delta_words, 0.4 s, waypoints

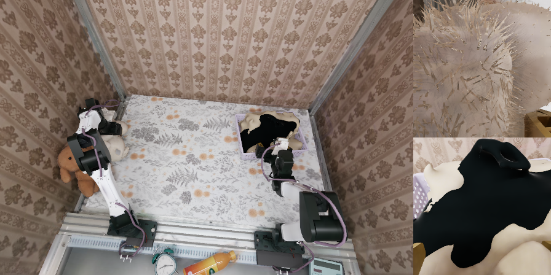R 318 836 486, 5 35 94, 100 4 -6, 97. L -481 907 602, 1 97 26, 100 -2 4, 50. Camera 962, 1 84 54, 100 -1 0

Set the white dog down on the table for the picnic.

R right 0 open 1 L right 40 up 25 near 4 tipnear 1 tipleft 1 close 41
